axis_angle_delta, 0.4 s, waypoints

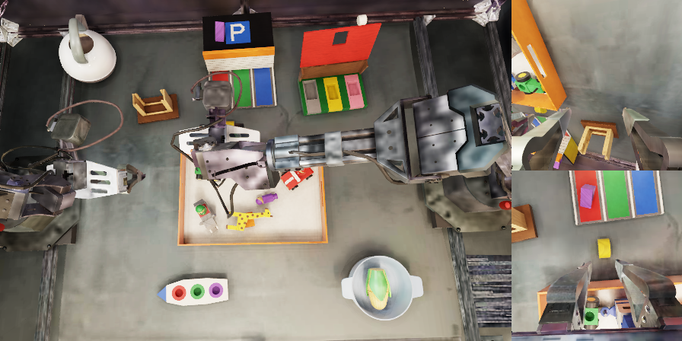R 130 50 56, 53 -2 -85, -5 -100 -1, 33. L 40 255 82, 34 -31 -88, 15 95 -28, 62. Camera -108 -17 725, 22 1 -98, -4 -100 -2

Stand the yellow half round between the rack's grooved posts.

right position: -6.6 1.1 8.3; rotation: 0.43 -0.72 -0.54 17.2; gripper: 3.3
left position: 0.1 -0.2 0.0; rotation: -0.40 -0.14 -0.91 0.1
